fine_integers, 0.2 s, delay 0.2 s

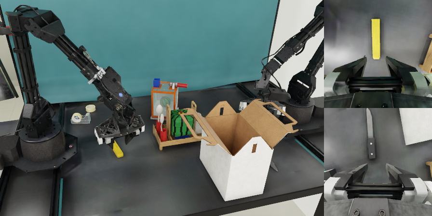R -76 -267 60, -39 21 -89, 24 96 12, 43. L -33 228 55, 36 8 -93, 24 -97 1, 45. Camera -811 277 627, 84 -21 -49, -24 -97 0
-7615,-26663,5951,-2901,-26875,-2412,4344,-3285,22830,5507,-30265,-3668,-5803,4469

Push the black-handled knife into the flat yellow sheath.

-8332,-27167,5376,-2481,-26215,-921,4464,-3285,22827,5510,-30271,-3668,-5794,4556
